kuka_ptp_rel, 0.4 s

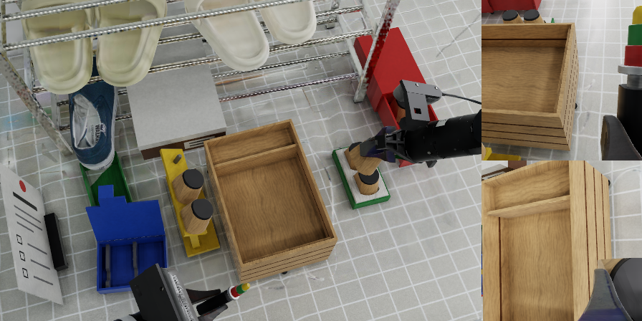R joints -9 89 -75 38 66 -15, 363 -226 223, 38 49 -78, 4 -85 -52, 38. L joints -17 54 -39 -61 57 94, 174 83 232, 26 -82 -52, -97 -21 -15, 16. Camera 19 79 997, 43 -10 -90, -22 -98 0

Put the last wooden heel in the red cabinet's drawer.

R: PTP_REL {A1 -1.73, A2 4.83, A3 -4.67, A4 -9.14, A5 -3.33, A6 -1.90}
R: GRIP(0.0)
L: PTP_REL {A1 0.10, A2 0.04, A3 0.03, A4 -0.13, A5 0.07, A6 0.11}
L: GRIP(0.0)
